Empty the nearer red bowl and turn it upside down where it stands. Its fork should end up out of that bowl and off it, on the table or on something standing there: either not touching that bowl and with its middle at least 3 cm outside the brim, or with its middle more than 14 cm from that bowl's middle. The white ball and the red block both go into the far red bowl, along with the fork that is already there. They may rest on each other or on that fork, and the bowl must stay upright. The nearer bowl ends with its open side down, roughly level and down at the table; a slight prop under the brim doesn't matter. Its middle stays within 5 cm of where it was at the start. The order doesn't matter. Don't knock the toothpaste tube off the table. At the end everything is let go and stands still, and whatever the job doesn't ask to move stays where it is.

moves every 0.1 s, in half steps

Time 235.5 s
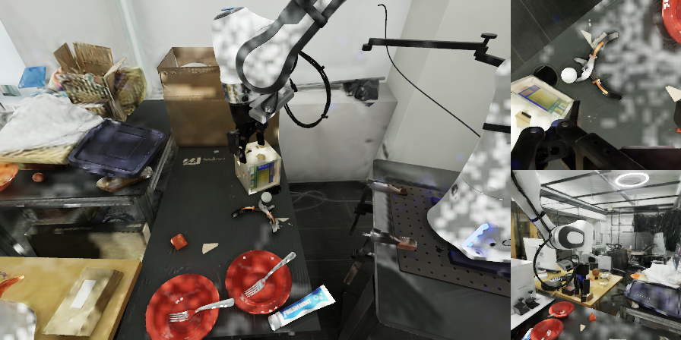C539 R498611397514599500445508417087e583476367

R355626459499522509500
R355626459501522510500
R355628459501522510500
R352628459501522510500
R352630459499522509500
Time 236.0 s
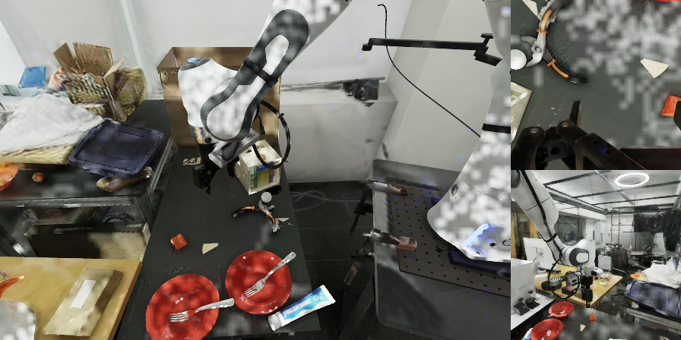C539 R475633388509600500436506424087e562495367

R350630458501522510500
R350630458500522512500
R350632458500522512500
R362622463501520510500
R373612467499520509500
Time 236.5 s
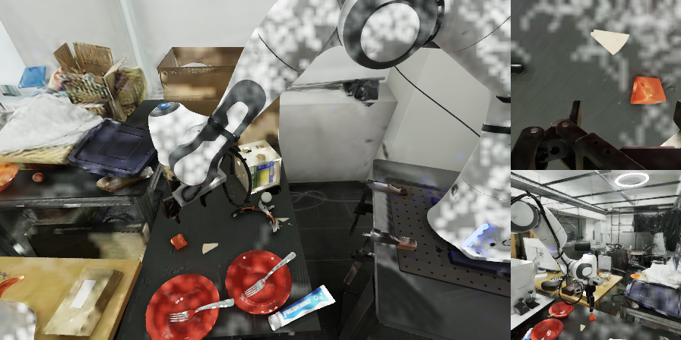C539 R452654380502600500428502431087e549521364

R402586477499516506500
R426562484501512503500
R453536493500510500500
R470516499500508500500
R484506500
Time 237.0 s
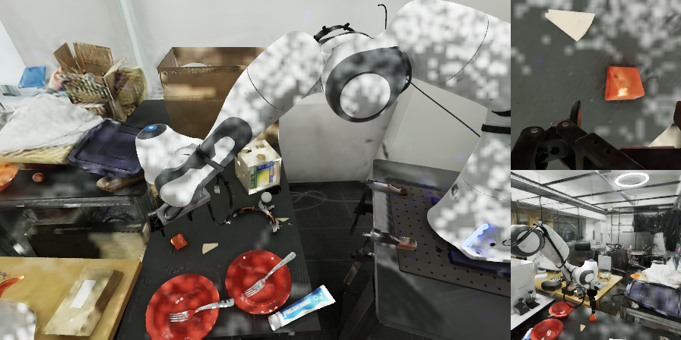C539 R441664377499600500425499434087e545539363

R493502500
R498500499500504496500
R503502499499504495500
hold
hold
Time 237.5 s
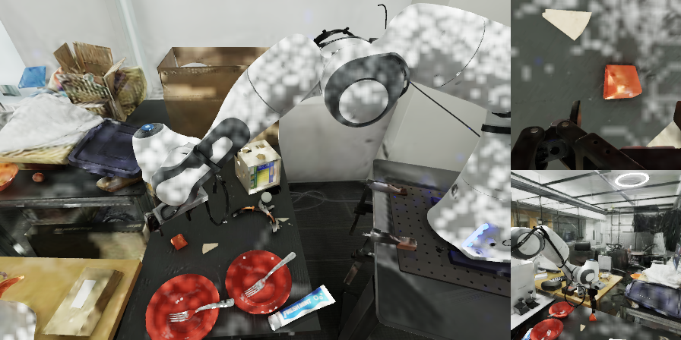C539 R441664377500600500424500435087e545541363

hold
hold
hold
hold
hold
hold
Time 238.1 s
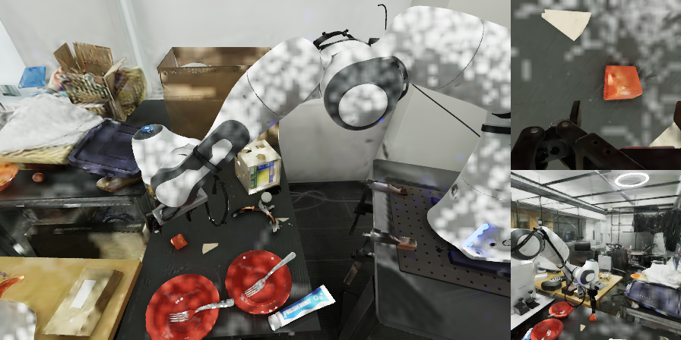C539 R441665377501600500423500436087e545542362

R497524501508502507484
R496548500515504511484
R491570499520504514488
R492586498520502517500
R493576500515500514500
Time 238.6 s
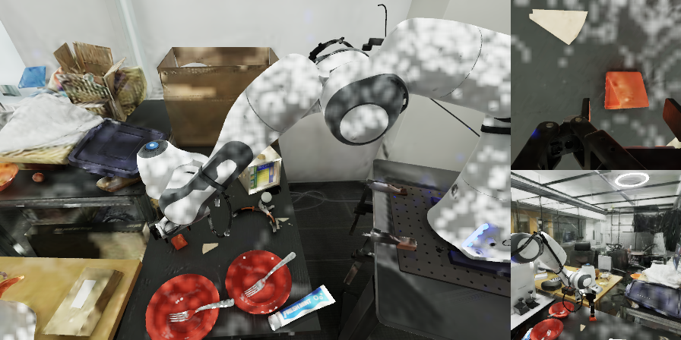C539 R441674376497600507421502438071e545546359

R491560504510498511500
R488536509507498509500
R483520513505498508500
R483510513505498508500
R485504510504498505500
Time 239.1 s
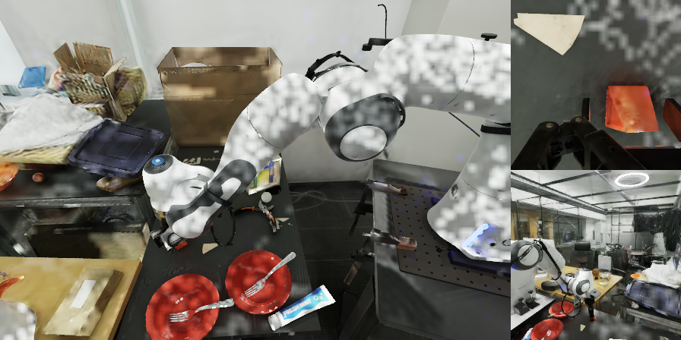C539 R441680376495599509421502438071e545553358

R488504509504498505500
R490504508504498505500
R495504509
R495504509
R496504507
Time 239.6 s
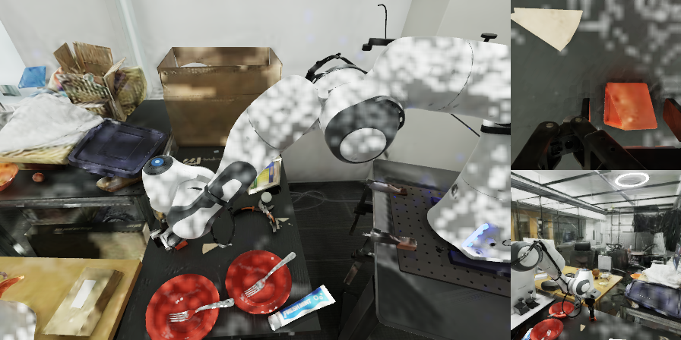C539 R440680377494599511422502438071e545553358

R495502504
R498502503
hold
hold
hold
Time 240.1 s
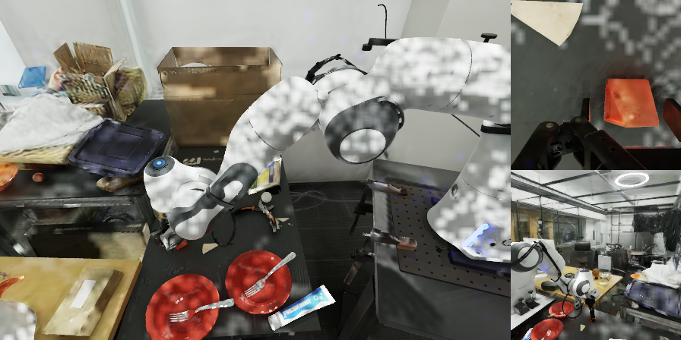C539 R439680378492599512422501438071e545554358

hold
R502500497
R502500497
hold
hold
hold
